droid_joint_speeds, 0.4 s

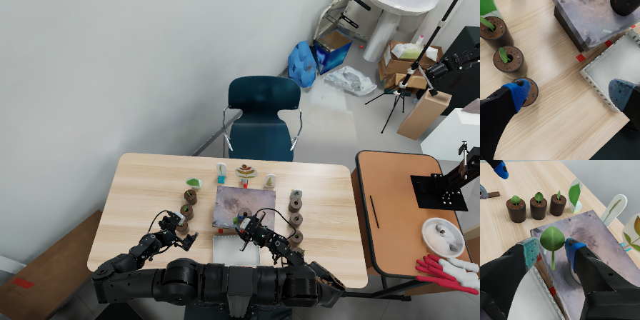R joints 7 39 -46 108 17 11 -11, 267 16 211, 53 77 -36, 85 -50 20, 27. L joints 16 -80 28 100 -61 -17 0, 249 211 163, 55 -51 -66, -58 -80 13, 87. Camera -124 15 1309, 52 0 -85, 4 -100 2

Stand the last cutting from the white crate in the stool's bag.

[-0.17, -0.06, 0.13, -0.43, 0.02, -0.05, 1.04, 0.74, -0.15, 0.48, 0.09, -0.08, 0.69, -0.17, -0.42, 0.04]
